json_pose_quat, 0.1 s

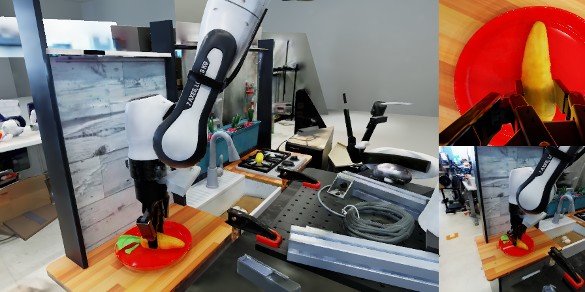R 564 149 29, -3 2 -100, -45 89 3, 37. Camera 107 522 440, 56 -78 -29, -81 -58 0
{"arm": {"position": [0.564, 0.149, 0.029], "rotation": [0.014, 0.229, -0.973, -0.011], "gripper": 0.037}}

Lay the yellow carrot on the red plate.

{"arm": {"position": [0.569, 0.149, 0.028], "rotation": [0.000, 0.239, -0.971, -0.001], "gripper": 0.056}}
